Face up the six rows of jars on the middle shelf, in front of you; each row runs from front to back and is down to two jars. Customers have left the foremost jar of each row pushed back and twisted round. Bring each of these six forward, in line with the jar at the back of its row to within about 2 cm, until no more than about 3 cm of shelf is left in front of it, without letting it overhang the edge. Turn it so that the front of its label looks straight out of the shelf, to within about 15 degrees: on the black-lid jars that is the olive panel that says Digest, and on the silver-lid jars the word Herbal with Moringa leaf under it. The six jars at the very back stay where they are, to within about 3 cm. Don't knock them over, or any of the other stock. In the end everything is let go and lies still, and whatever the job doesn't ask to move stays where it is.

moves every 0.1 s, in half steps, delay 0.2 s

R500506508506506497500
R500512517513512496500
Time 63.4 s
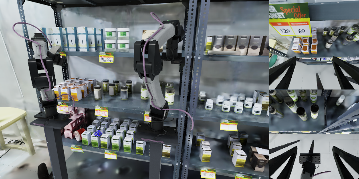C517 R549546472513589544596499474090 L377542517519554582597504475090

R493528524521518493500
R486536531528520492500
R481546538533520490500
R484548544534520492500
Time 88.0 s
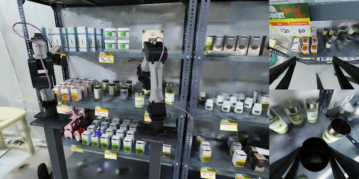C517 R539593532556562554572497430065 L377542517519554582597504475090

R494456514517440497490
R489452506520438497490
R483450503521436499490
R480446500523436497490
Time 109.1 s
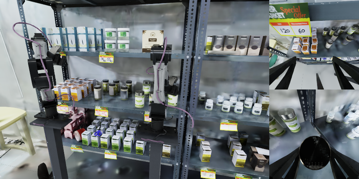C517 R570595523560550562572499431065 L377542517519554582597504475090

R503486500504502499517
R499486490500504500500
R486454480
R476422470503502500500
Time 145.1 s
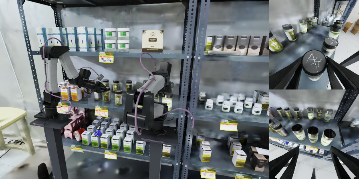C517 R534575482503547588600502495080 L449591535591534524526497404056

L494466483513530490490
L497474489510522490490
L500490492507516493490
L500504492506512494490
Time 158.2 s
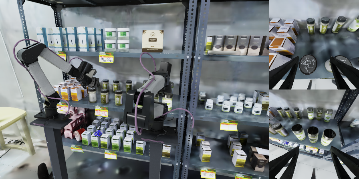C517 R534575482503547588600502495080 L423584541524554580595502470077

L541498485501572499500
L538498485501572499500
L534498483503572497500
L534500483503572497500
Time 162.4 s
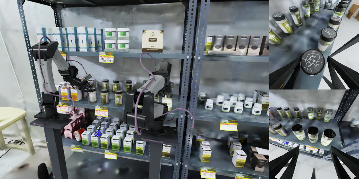C517 R534575482503547588600502495080 L421593539581555522526501403064

L497514508496496504500
L499512507497496503479
L499506504497496503479
L499502504500498503488
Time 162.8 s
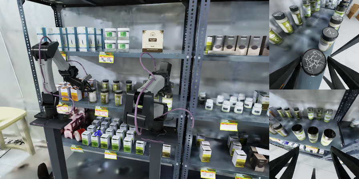C517 R534575482503547588600502495080 L421595540580556522527501404060

L500502503500500503488
L500502503501500501488
L499484504499496501490
L499466507496492501490
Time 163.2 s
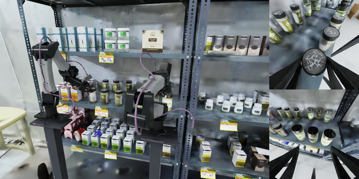C517 R534575482503547588600502495080 L421595540580556523527500404056

L500456520499480501490
L501448530503472500490
L505448540510460496490
L505454545513452493490
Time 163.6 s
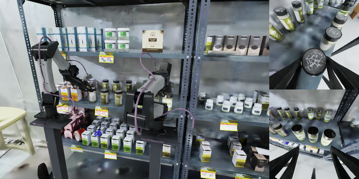C517 R534575482503547588600502495080 L421594541577559525533498406056

L503464540511446492490
L500466540511442492490
L495462538514438492490
L494458537516436493490
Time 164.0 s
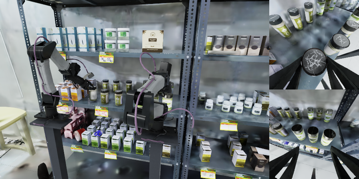C517 R534575482503547588600502495080 L421592544568561541552498415056

L488458534517434492490
L486458531517434492490
L480460528517434492490
L479460527517434492490
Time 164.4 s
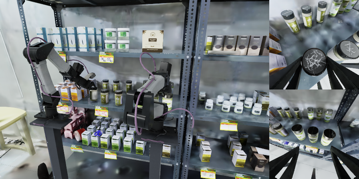C517 R534575482503547588600502495080 L422593545554562558573500432056

L477458522517434492490
L476458518518434490490
L472462511516434490490
L467466507514434492490
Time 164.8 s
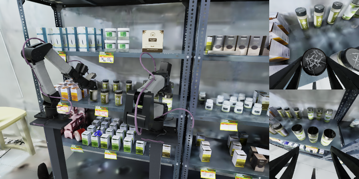C517 R534575482503547588600502495080 L421593545535562570589502454056

L463470503513434493490
L463472500511434494490
L469470500511436494490
L473470501513438496490
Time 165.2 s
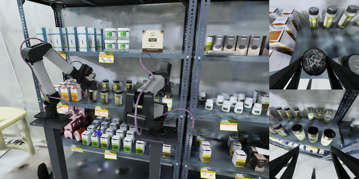C517 R534575482503547588600502495080 L419593543515561578598503479056

L479470501513446496490
L480470503513454496490
L484476504511464497490
L487482507511472497490
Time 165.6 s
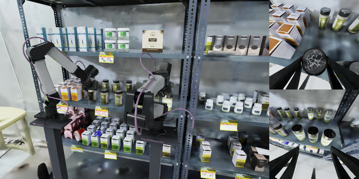C517 R534575482503547588600502495080 L418592541497560580600503502056

L493492510511480497490
L494498511511486497490
L494502511510490499490
L493508510508492500490
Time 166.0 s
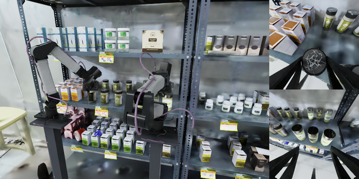C517 R534575482503547588600502495080 L417594540489560579599502512056

L491502506508494500523
L489502503506494503523
L485494493503494506516
L482488487501494507500
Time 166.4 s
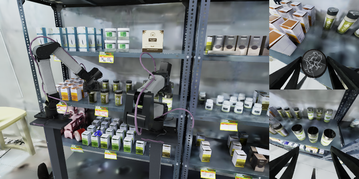C517 R534575482503547588600502495080 L418595541488558580599501515069

L489454474503496506500
L496418465504496501500
L499418476507496499500
L492442489506494500500
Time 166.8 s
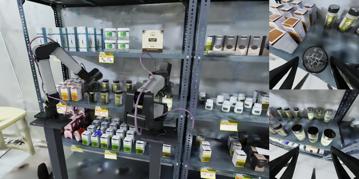C517 R534575482503547588600502495080 L418594538487559579599503514077

L477484494501492507500
L475498497499494510500
L480494500501494507500
L484492501503494506500
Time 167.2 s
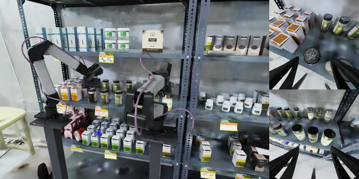C517 R534575482503547588600502495080 L420586536489558581599500514077

L487490501504496504500
L491490503
L496490504
L497492503
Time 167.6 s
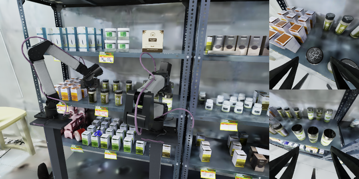C517 R534575482503547588600502495080 L418586535486558580599503515077

L500494503
L501496501
hold
hold
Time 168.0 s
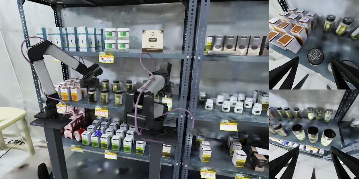C517 R534575482503547588600502495080 L417585535485557581599502516077

L493490484500502503500
L483482469500502506500
L472474452501504504500
L467478446500504506500
L464488446499504507500
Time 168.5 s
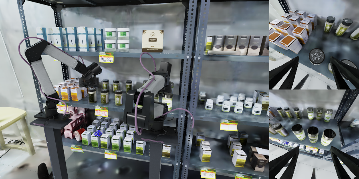C517 R534575482503547588600502495080 L416582534486556582599502516077

L464502454496502510500
L472512466494502511500
L469506460496504507500
L466496452499506504500
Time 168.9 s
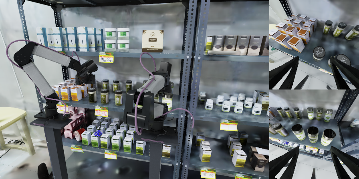C517 R534575482503547588600502495080 L413576527489554584599500513077

L471500459499506504500
L478508474497502506500
L483522489496500510500
L489526491494500508500
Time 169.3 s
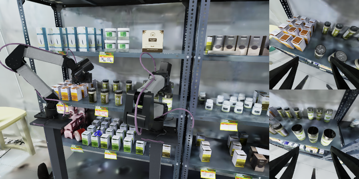C517 R534575482503547588600502495080 L410572522493552585600498509077

L493524493496500507500
L494520494496500507500
L496518496497500506500
L497512497
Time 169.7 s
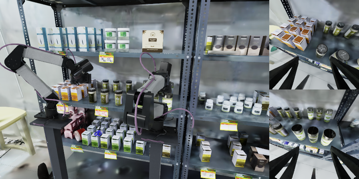C517 R534575482503547588600502495080 L409574521492553584600500509077

L500506497
hold
hold
hold
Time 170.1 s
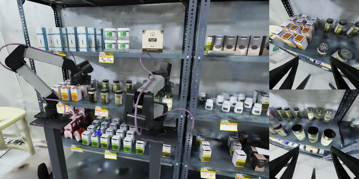C517 R534575482503547588600502495080 L408575521491554584600502509077

hold
hold
hold
hold
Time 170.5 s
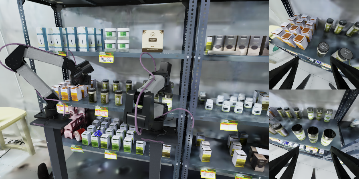C517 R534575482503547588600502495080 L408575521491554584600502510077

hold
hold
hold
hold
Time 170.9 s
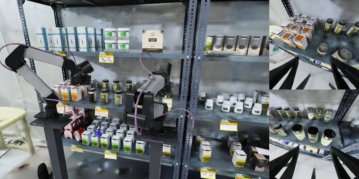C517 R534575482503547588600502495080 L408575521491554584600502510077

hold
hold
hold
hold
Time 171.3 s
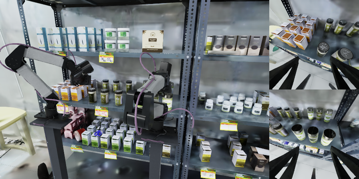C517 R534575482503547588600502495080 L408575521491554584600502510077

done
